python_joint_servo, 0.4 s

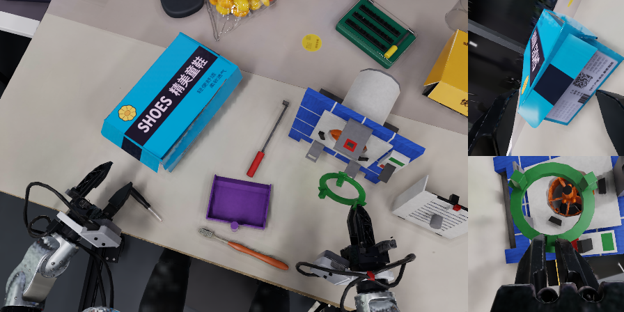R joints 1 -67 12 -38 -16 13 6, 313 -140 118, 88 45 -18, 26 -14 95, 9. L joints 41 38 30 -17 13 -36 -11, 213 269 88, 97 -23 -11, -20 -43 -88, 64. Camera 140 12 807, 25 11 -96, 39 -92 0
right.servo_j([0.009, -1.168, 0.208, -0.663, -0.277, 0.224, 0.097])
right.gripper.move(0.009)
left.servo_j([0.722, 0.671, 0.529, -0.297, 0.220, -0.620, -0.184])
left.gripper.move(0.064)

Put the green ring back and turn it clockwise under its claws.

right.servo_j([-0.206, -1.052, 0.427, -0.538, -0.541, 0.247, 0.010])
right.gripper.move(0.000)
left.gripper.move(0.065)
